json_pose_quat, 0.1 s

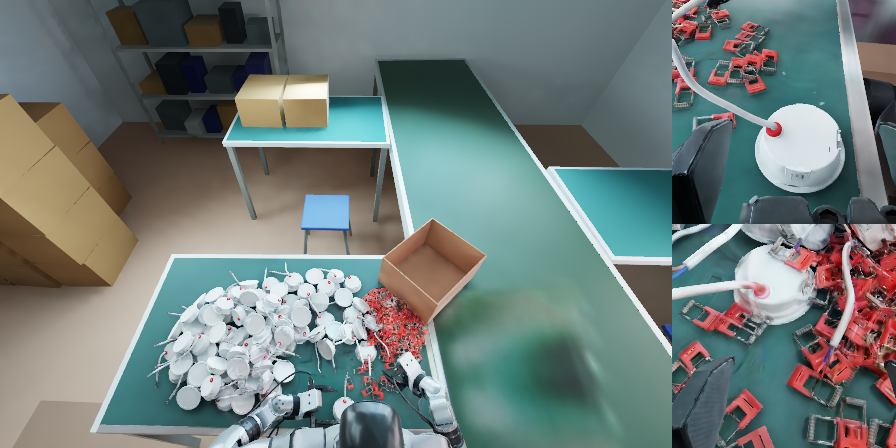R 242 -104 58, 58 56 -59, 68 -74 -4, 76. L 115 82 74, 9 -91 -40, -99 -11 3, 75. Camera -41 54 1085, 65 4 -76, 4 -100 -1
{"right": {"position": [0.242, -0.104, 0.058], "rotation": [0.181, -0.833, -0.316, -0.416], "gripper": 0.076}, "left": {"position": [0.115, 0.082, 0.074], "rotation": [0.376, 0.627, -0.552, 0.401], "gripper": 0.075}}

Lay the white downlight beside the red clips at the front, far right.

{"right": {"position": [0.243, -0.096, 0.060], "rotation": [0.180, -0.829, -0.321, -0.421], "gripper": 0.075}, "left": {"position": [0.119, 0.088, 0.076], "rotation": [0.383, 0.625, -0.558, 0.388]}}
